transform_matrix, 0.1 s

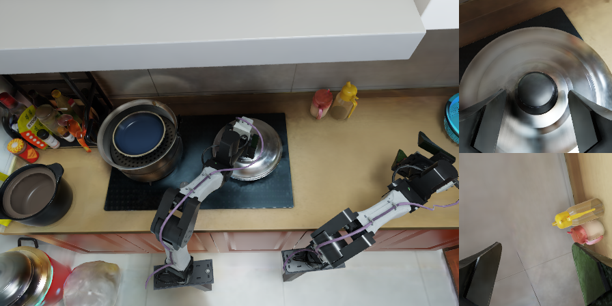R 270 -556 289, 78 -54 -31, -14 32 -94, 86. L 438 -49 150, 78 -50 -39, -54 -84 0, 74. Camera -127 23 1152, 46 0 -89, -11 -99 -5
right matrix: -0.604 -0.142 0.784 0.270 -0.777 0.324 -0.539 -0.556 -0.178 -0.935 -0.307 0.289; gripper: 0.086
left matrix: 0.325 -0.541 0.776 0.438 -0.210 -0.841 -0.499 -0.049 0.922 -0.001 -0.387 0.150; gripper: 0.074

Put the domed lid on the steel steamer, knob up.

right matrix: -0.603 -0.143 0.785 0.270 -0.777 0.326 -0.538 -0.556 -0.179 -0.934 -0.308 0.290; gripper: 0.087
left matrix: 0.302 -0.534 0.790 0.446 -0.189 -0.846 -0.499 -0.052 0.934 0.001 -0.356 0.153; gripper: 0.075
